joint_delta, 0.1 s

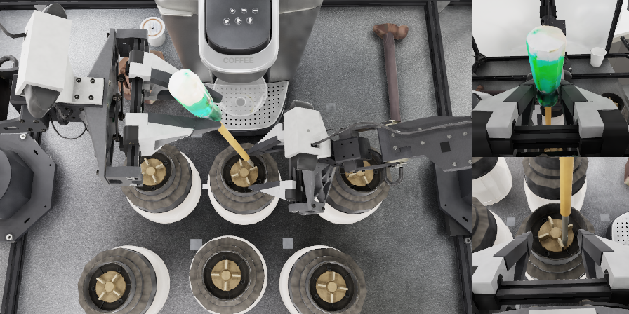R joints 0 -8 43 -11 -1 11, -3 -19 164, -1 82 -57, 100 1 -1, 50. L joints 1 -27 29 0 8 1, 0 33 400, 1 -98 -17, -100 0 -2, 23. Camera -163 -2 805, 27 2 -96, 0 -100 -2

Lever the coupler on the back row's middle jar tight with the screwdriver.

R501501498499513500501 L489498502510500489477
